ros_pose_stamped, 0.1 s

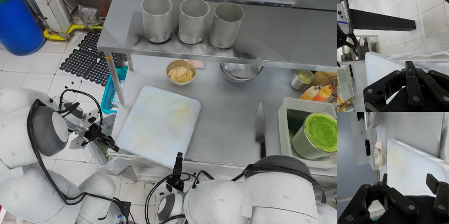R 261 5 112, 93 -9 -34, -34 4 -94, 76. L 287 298 83, -27 -70 -66, 16 64 -75, 0. Camera -33 46 1083, 48 3 -88, 10 -99 2
right_pose: {position: {x: 0.2610, y: 0.0049, z: 0.1125}, orientation: {x: -0.549, y: 0.609, z: -0.422, w: 0.387}}
right_gripper: {position: 0.0756}
left_pose: {position: {x: 0.2871, y: 0.2981, z: 0.0830}, orientation: {x: -0.131, y: -0.902, z: 0.401, w: 0.092}}
left_gripper: {position: 0.0000}

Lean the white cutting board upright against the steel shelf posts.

right_pose: {position: {x: 0.2124, y: 0.0110, z: 0.0746}, orientation: {x: -0.511, y: 0.523, z: -0.485, w: 0.480}}
right_gripper: {position: 0.0762}
left_pose: {position: {x: 0.2861, y: 0.2999, z: 0.0840}, orientation: {x: -0.131, y: -0.903, z: 0.399, w: 0.092}}
left_gripper: {position: 0.0003}
